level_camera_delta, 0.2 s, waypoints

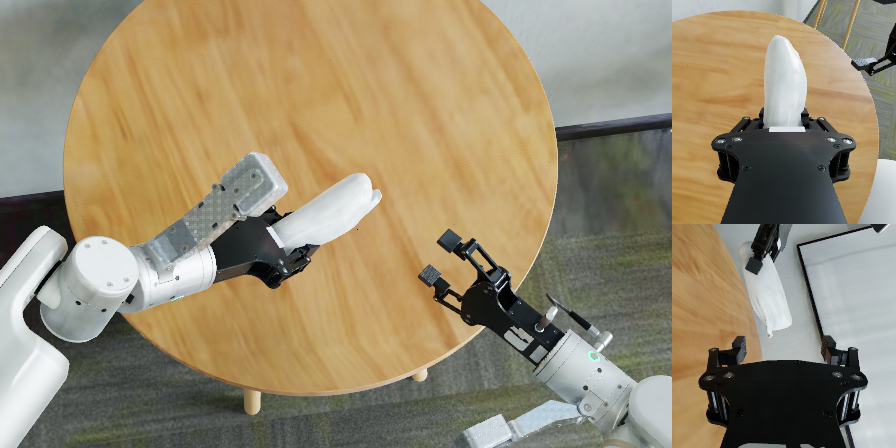R 109 925 295, -75 -2 66, 17 -97 16, 70. L -43 942 329, 64 65 41, 55 -1 -84, 32. Camera 1056, 0 94 34, 100 0 0

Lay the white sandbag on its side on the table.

R488500502505497494500 L504496502501509500481
